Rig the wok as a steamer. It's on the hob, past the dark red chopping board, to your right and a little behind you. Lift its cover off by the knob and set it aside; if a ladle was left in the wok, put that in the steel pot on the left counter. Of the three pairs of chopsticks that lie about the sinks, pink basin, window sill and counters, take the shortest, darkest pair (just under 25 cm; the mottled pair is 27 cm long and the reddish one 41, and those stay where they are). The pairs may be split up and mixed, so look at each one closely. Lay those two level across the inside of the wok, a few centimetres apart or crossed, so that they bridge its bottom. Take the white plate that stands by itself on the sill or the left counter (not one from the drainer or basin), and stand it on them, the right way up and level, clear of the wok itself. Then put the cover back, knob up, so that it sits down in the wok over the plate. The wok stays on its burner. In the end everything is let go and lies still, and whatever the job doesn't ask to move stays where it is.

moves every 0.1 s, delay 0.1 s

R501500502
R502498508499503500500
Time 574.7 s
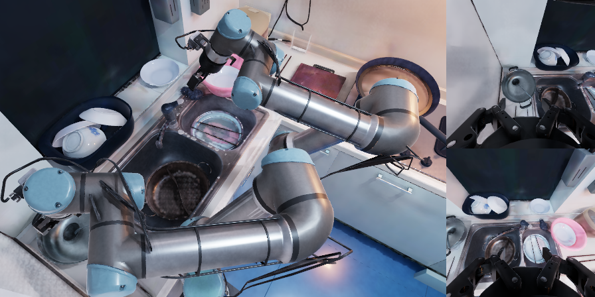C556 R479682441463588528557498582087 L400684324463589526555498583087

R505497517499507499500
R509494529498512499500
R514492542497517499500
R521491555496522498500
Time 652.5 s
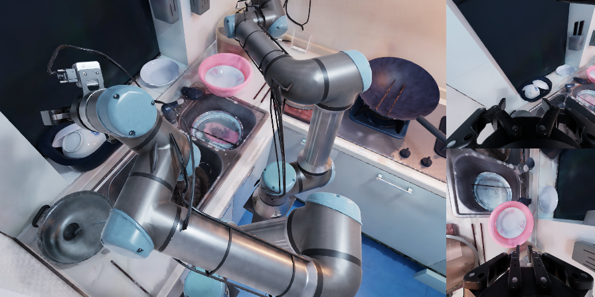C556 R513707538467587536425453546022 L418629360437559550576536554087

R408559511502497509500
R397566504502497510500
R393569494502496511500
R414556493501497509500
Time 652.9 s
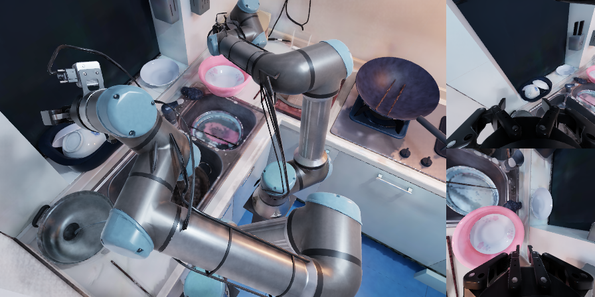C556 R488723541459584537428446543022 L418629360437559550576536554087

R409559485501496510500
R409560477501496510500
R407562470500496511500
R411560465500496511500
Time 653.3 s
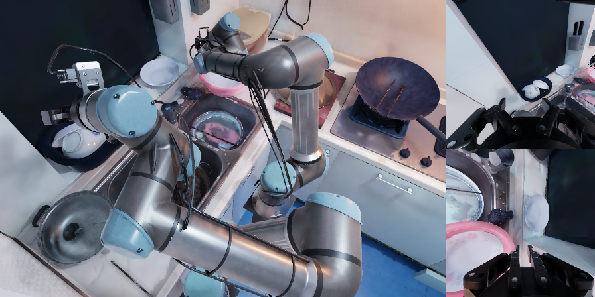C556 R465737537451579536431440540022 L418629360437559550576536554087

R421554464499496510500
R436545467499497508500
R454533474499497506500
R471522482499498504500
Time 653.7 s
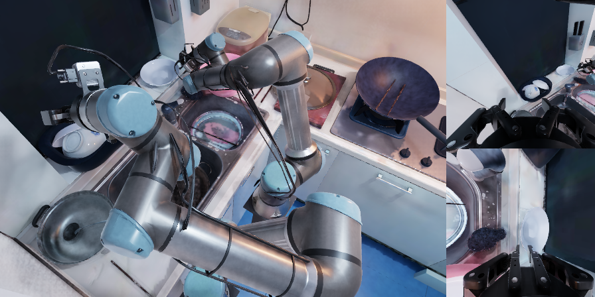C556 R447749529444575535435434538022 L418629360437559550576536554087

R484513489
R492507493
R497504496
R499503497
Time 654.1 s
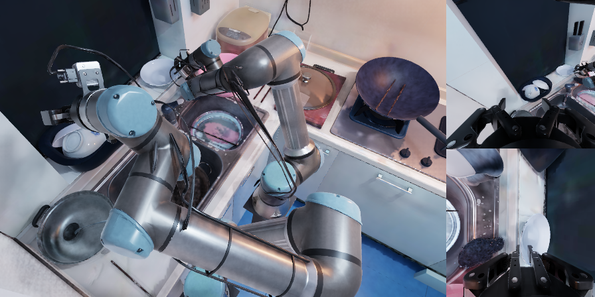C556 R443752527442574534436433538022 L418629360437559550576536554087

R499502498
R500502498
R500502498
R500501498
R500501498
R500501498
R500501498
R500501498
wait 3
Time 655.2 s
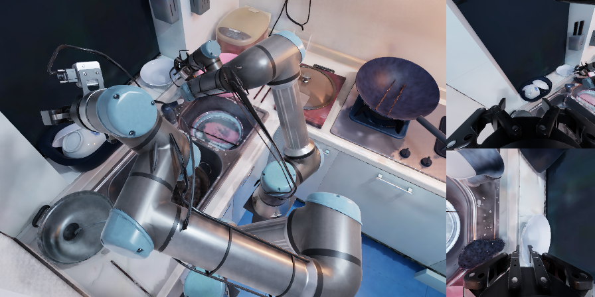C556 R443752526442575533436433538022 L418629360437559550576536554087

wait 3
R499505502
R498511503
R497515504
R494520506
R492520507501500500500
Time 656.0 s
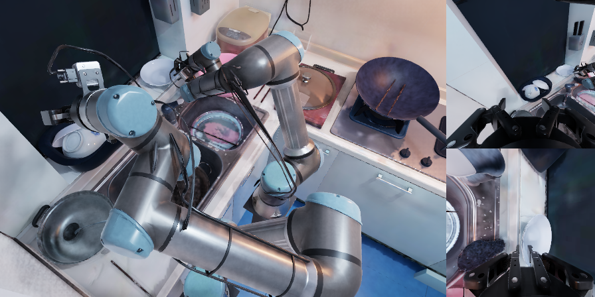C556 R443754527442574533436433538022 L418629360437559550576536554087

R490519507
R489519507
R489518508
R490516507
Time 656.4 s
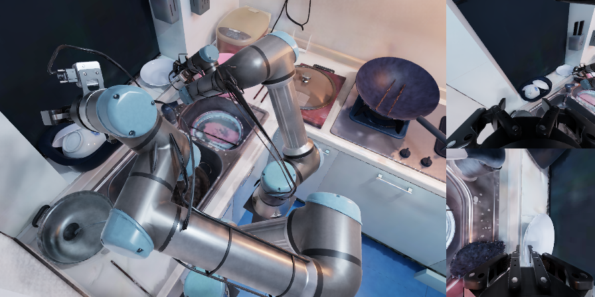C556 R440759528442574534436433537022 L418629360437559550576536554087

R492513506
R494510505
R496508504
R497505503500500499478
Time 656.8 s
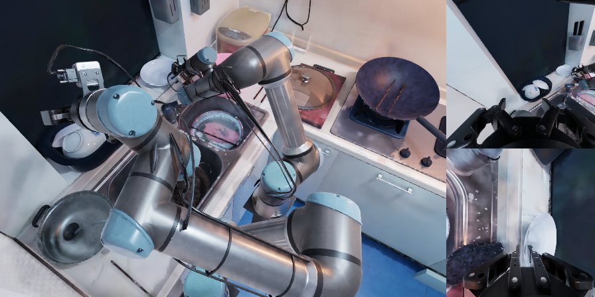C556 R439761529442574534436433537022 L418629360437559550576536554087

R498504502500500499478
R499503501500500499478
R500503501
R500503501500500500486
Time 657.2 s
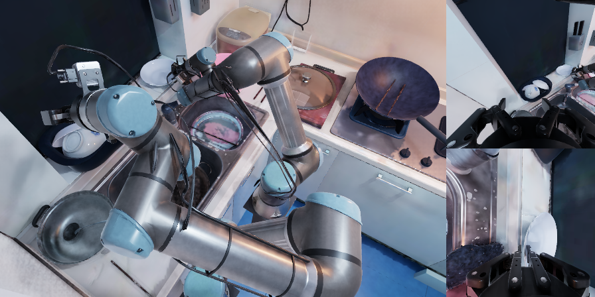C556 R438761530442574534436433537006 L418629360437559550576536554087

R500503500500500500494
R500503500500500500494
R500503500500500500494
R501504500
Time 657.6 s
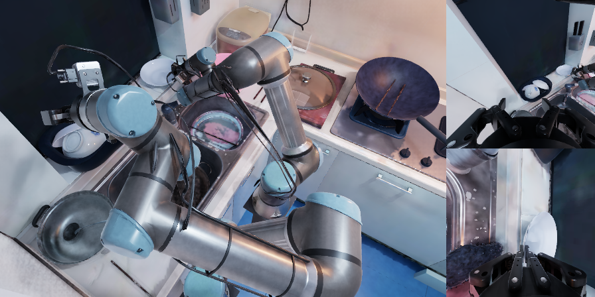C556 R438761530442574534436432537006 L418629360437559550576536554087

R501504500
R501504500
R501504500
R501499499
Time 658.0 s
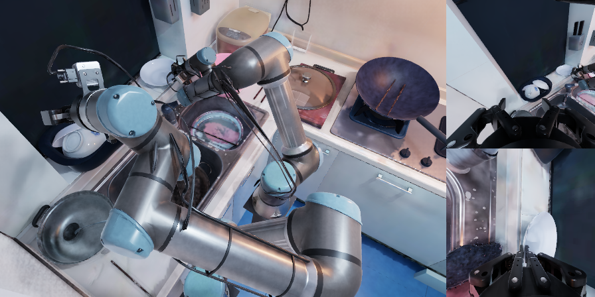C556 R438761530442574535436432537006 L418629360437559550576536554087

R501494498
R504486489
R507478480
R519467474
R532459470
R548453471
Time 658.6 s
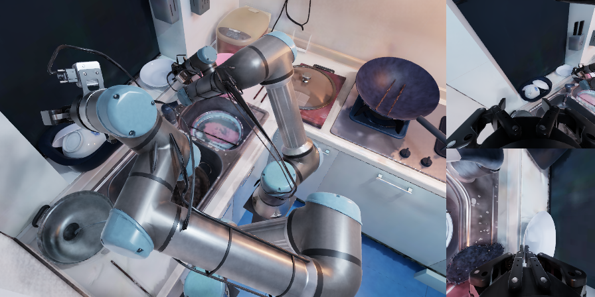C556 R441756525442574534436433537006 L418629360437559550576536554087

R561449474
R571447477
R557459484
R560458486
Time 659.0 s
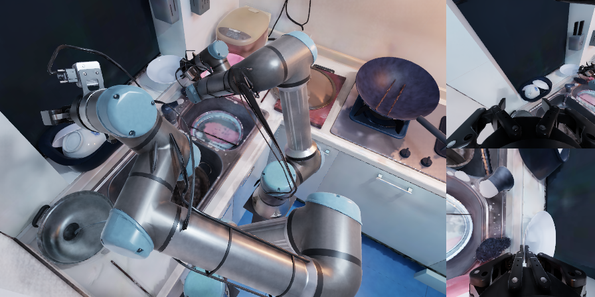C556 R455744519442574534436433537006 L418629360437559550576536554087

R562457487
R569453487
R570453487
R568454487
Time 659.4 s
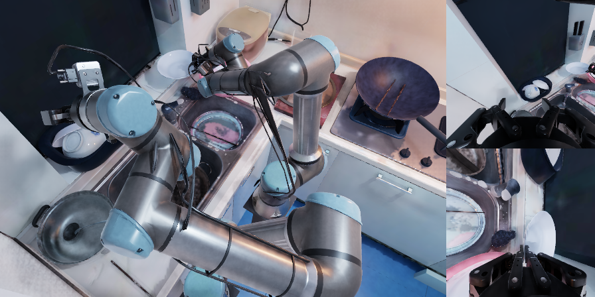C556 R470734516442574534436433537005 L418629360437559550576536554087

R551466490
R534477494
R519487496
R510493498
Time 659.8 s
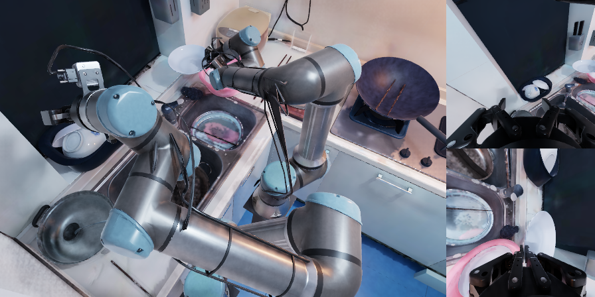C556 R482726514442574534436433537006 L418629360437559550576536554087

R505496499
R502497500
R501498500
hold
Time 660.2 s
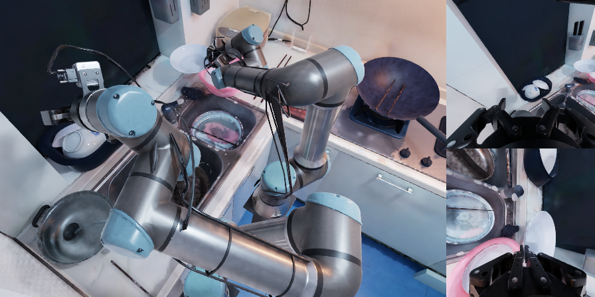C556 R483726514442574534436433537006 L418629360437559550576536554087

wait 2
R506499504500502500495
R524499512500506499495
R552498523499513499495
R586498534499521499495
R623497542499529499495
R605497534500525500495
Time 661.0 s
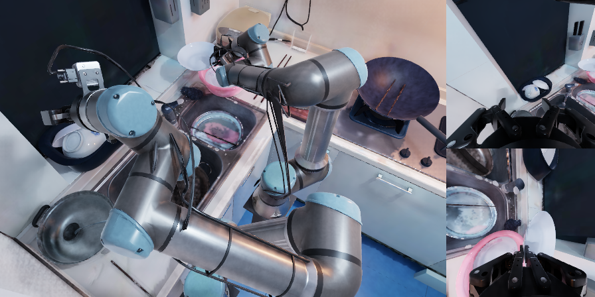C556 R497725520447575540440434545006 L418629360437559550576536554087

R632497534500531500495
R600497523500523500495
R632497520500530500495
R603498513499523500495
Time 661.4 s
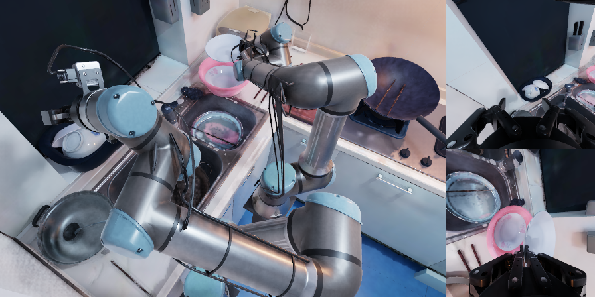C556 R525725527458575551452434558006 L418629360437559550576536554087

R639497507499531499495
R609498503499524500495
R645497494499532499495
R613497493500525500495
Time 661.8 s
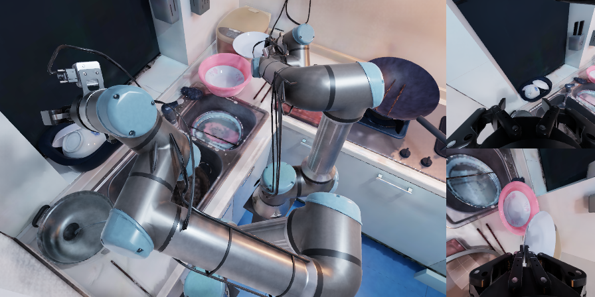C556 R555725529471576558466434568006 L418629360437559550576536554087

R647496479500533500495
R613496481500526500495
R644495465500533500495
R610496470500525500495
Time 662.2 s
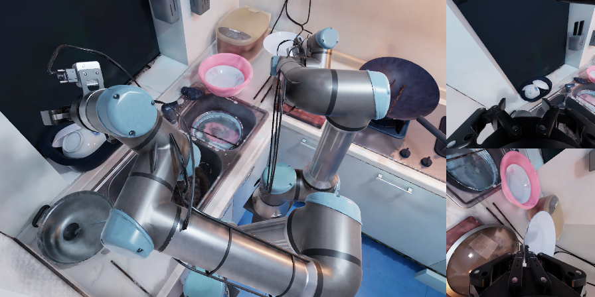C556 R586724526486576564484435574006 L418629360437559550576536554087

R635496452500532500495
R602496461500524500495
R623496443500530500495
R592496454500523500495
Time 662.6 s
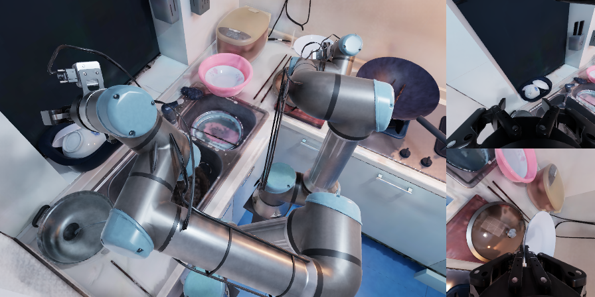C556 R615723516501576565501435576006 L418629360437559550576536554087

R608496438500528500495
R612495427500530500495
R590496439500524500495
R587496435500524500495
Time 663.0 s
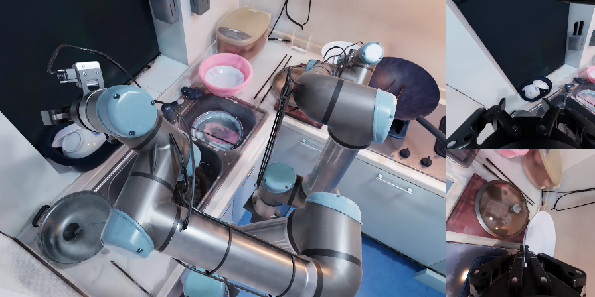C556 R641722501516576563519435574006 L418629360437559550576536554087

R574496440500521500495
R560497449500517500495
R541497464500512499495
R525498478500508499495
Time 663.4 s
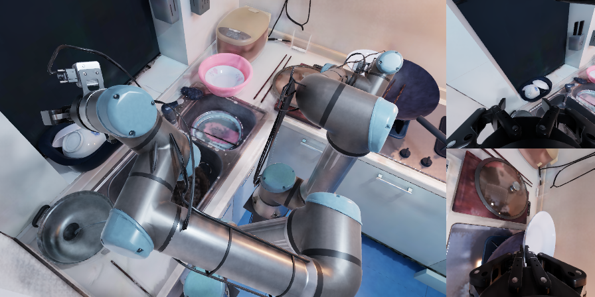C556 R658722488525576560530435570006 L418629360437559550576536554087

R513498488500504499495
R507499495
R503499497
R502500499
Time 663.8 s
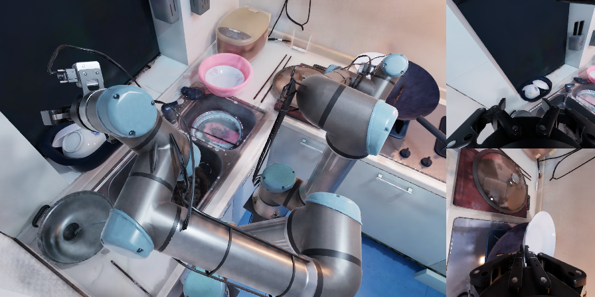C556 R661721485528576559532435569006 L418629360437559550576536554087

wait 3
R509506499
R531520497
R559541492501500501495
R582559485
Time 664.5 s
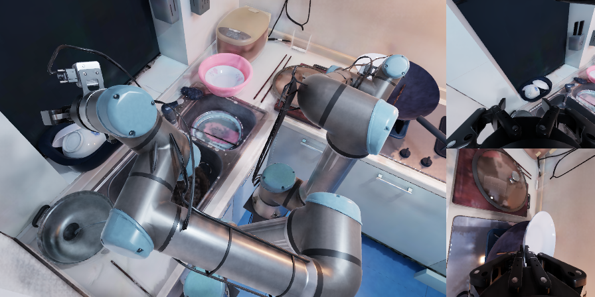C556 R665724485528576559532435569006 L418629360437559550576536554087

R592570478502500501495
R582565477
R559548481
R536531487
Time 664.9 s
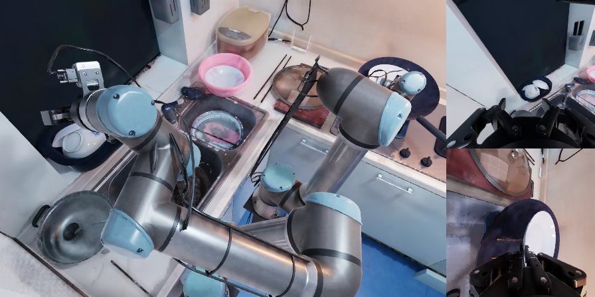C556 R685739480527575560533434568006 L418629360437559550576536554087

R519517493
R509508497
R504504499
R502501500
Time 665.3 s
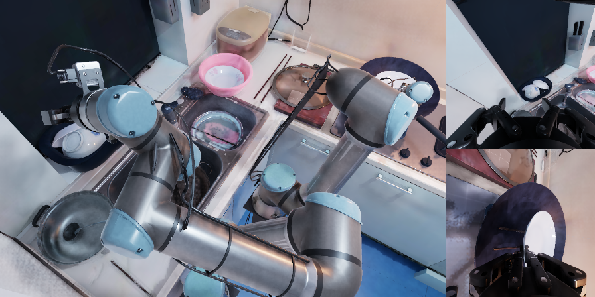C556 R690743478527575560533434568006 L418629360437559550576536554087

hold
R501501501
R501502501
R501503502501500500495
R501504502
R501504502
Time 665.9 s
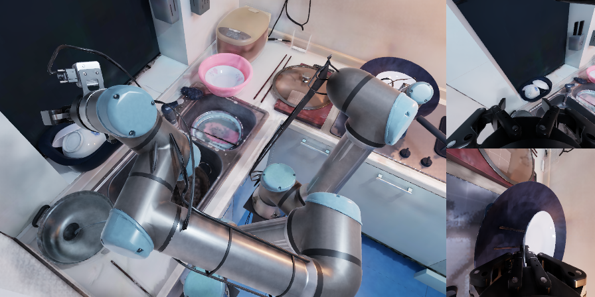C556 R690744478528575560533434567006 L418629360437559550576536554087

R501504501
R500505501
R500505500
R500506500
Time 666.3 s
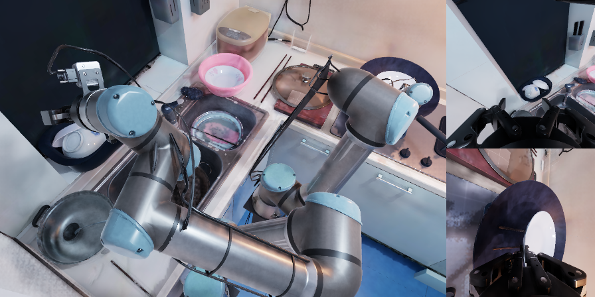C556 R690744479528575561533433567006 L418629360437559550576536554087

R500506500
R500505500
R499505500
R499505500
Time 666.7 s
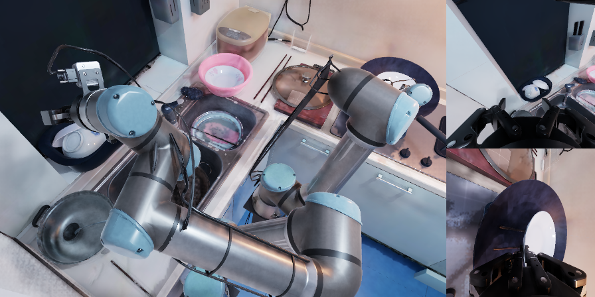C556 R691745479528574561533433567006 L418629360437559550576536554087

R499506500
R499506500
R500506501
R500505501
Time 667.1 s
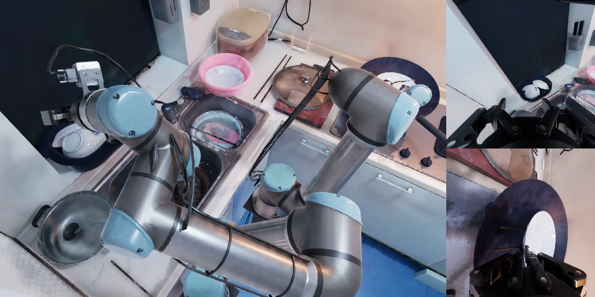C556 R690746479528574561533433567006 L418629360437559550576536554087

R500505501
R500505500
R499505500
R499506500
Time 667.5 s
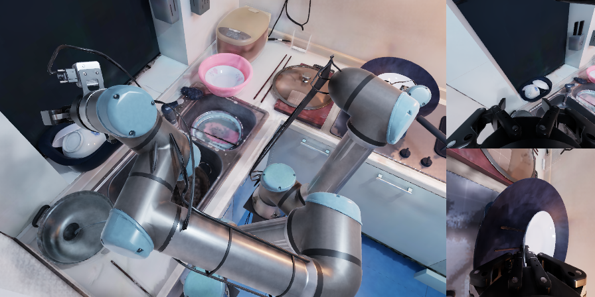C556 R691747479528574561533433567006 L418629360437559550576536554087

R499506500
R499506500
R499506500
R499506500
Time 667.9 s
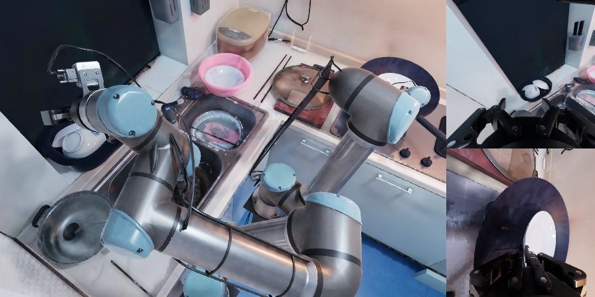C556 R691748479528574561533433567006 L418629360437559550576536554087

R499507500
R499507500
R499507500
R500500500
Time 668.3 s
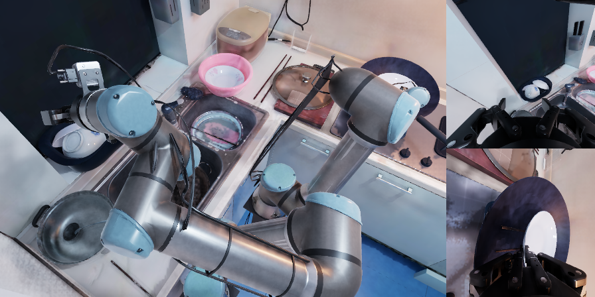C556 R691748479528574561532433567005 L418629360437559550576536554087

hold
R500499500
R500498500
R500497500
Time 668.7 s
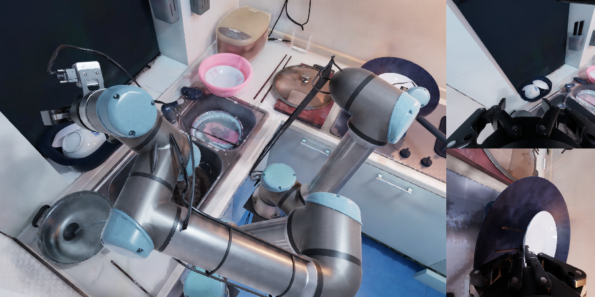C556 R691748479528574561533433567005 L418629360437559550576536554087

R500497500
R500497500
R500498500
hold
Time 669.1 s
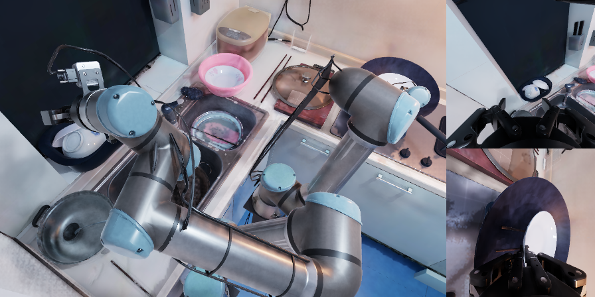C556 R690748479527575561533434567005 L418629360437559550576536554087

hold
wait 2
R500499500501500499517
R500498500501500499517
R500498500501500499517
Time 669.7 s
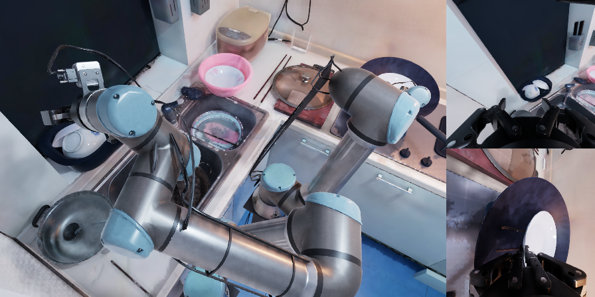C556 R691747479528574561533433567005 L418629360437559550576536554087

R500500499500500500517
R498497496500500500512
R496494493
R491485489
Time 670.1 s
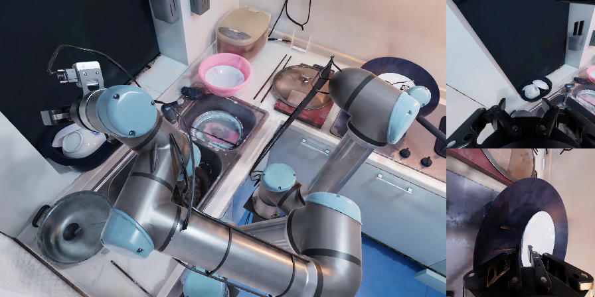C556 R691746478528574561532433566022 L418629360437559550576536554087

R485477486
R473466495496498502540
R461459506493496504540
R450453522489493507540
